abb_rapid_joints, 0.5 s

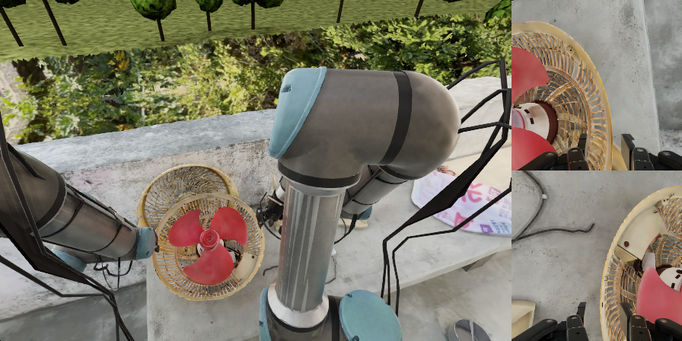R joints 69 -76 139 -154 -69 -27, 441 -170 181, 14 33 -93, -14 94 31, 40. L joints 82 -73 139 -165 -109 -7, 423 237 178, 9 -34 -94, 6 94 -33, 40. Camera -121 -1 937, 74 -17 -65, -23 -97 0
T_ROB_R: MoveAbsJ [69.4,-75.9,139.0,-154.0,-68.9,-26.9], vmax, fine, tool0;
T_ROB_R: g_MoveTo 39.9;
T_ROB_L: MoveAbsJ [82.0,-72.5,138.8,-164.8,-109.0,-6.9], vmax, fine, tool0;
T_ROB_L: g_MoveTo 40.1;

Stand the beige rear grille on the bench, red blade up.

T_ROB_R: MoveAbsJ [70.3,-72.9,139.2,-157.3,-68.9,-25.9], vmax, fine, tool0;
T_ROB_R: g_MoveTo 39.7;
T_ROB_L: MoveAbsJ [81.8,-69.1,139.0,-169.0,-109.6,-7.3], vmax, fine, tool0;
T_ROB_L: g_MoveTo 39.4;
